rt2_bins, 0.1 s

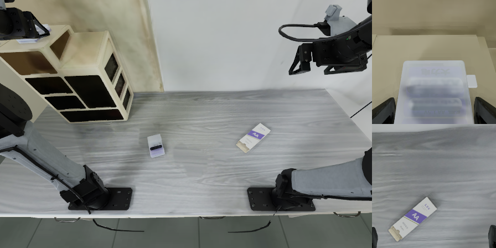R 275 -346 304, 49 1 -87, -1 -100 -2, 98. L 422 497 365, 82 4 -58, 5 -100 0, 70. Camera -100 -4 553, 60 2 -80, 1 -100 -3

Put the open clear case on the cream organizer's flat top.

0 128 128 128 128 128 128 0 128 128 128 128 128 129 5
